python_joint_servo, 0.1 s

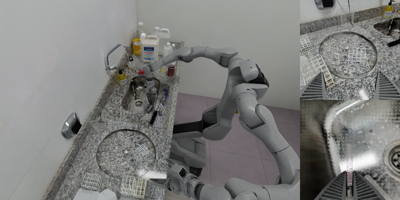R joints -5 -32 -116 -48 50 -21 65, 530 -194 21, -16 36 -92, 92 -29 -28, 12. L joints 149 47 -80 -122 -45 42 -59, 360 467 319, 67 -38 -64, -50 -87 0, 118. Camera 360 724 1153, 13 -64 -75, -98 -20 0
right.servo_j([-0.096, -0.553, -2.024, -0.836, 0.869, -0.359, 1.132])
right.gripper.move(0.012)
left.servo_j([2.603, 0.815, -1.391, -2.125, -0.782, 0.738, -1.031])
left.gripper.move(0.118)

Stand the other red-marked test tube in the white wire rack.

right.servo_j([-0.095, -0.552, -2.027, -0.835, 0.866, -0.364, 1.131])
right.gripper.move(0.007)
left.gripper.move(0.120)
